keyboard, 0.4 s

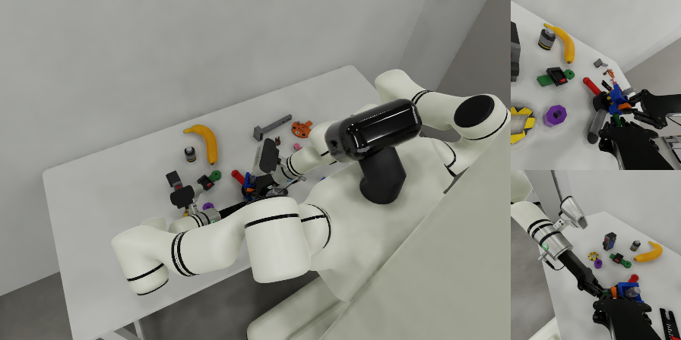R -9 931 544, -56 82 10, 17 0 99, 11. L -27 955 514, 62 53 58, 69 -71 -9, 17. Camera 1035, 0 83 56, 100 0 0

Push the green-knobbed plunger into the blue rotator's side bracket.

R> a1 r1 x11 L> x17
